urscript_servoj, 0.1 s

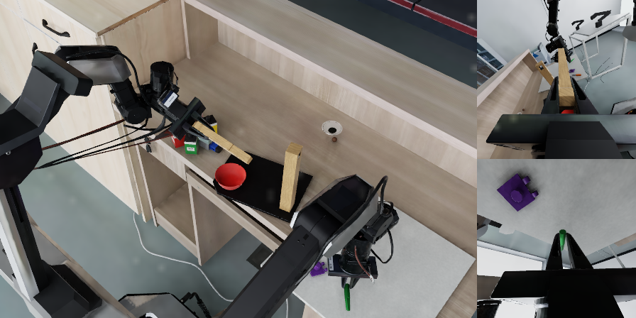R joints -8 143 -93 35 -5 -44, 396 -407 58, -8 -8 -99, 59 -81 2, 11. L joints -19 141 -68 -70 -72 36, 411 28 250, -2 -100 -2, -91 3 -42, 18. Camera -151 -547 1073, 50 43 -75, 65 -76 0
servoj([-0.1402, 2.4960, -1.6171, 0.6118, -0.0915, -0.7597]) # right
rq_move(228) # right
servoj([-0.3323, 2.4608, -1.1868, -1.2187, -1.2568, 0.6261]) # left
rq_move(212) # left

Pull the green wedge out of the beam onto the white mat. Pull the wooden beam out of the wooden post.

servoj([-0.1468, 2.5428, -1.6458, 0.6253, -0.1039, -0.7740]) # right
rq_move(255) # right
rq_move(255) # left
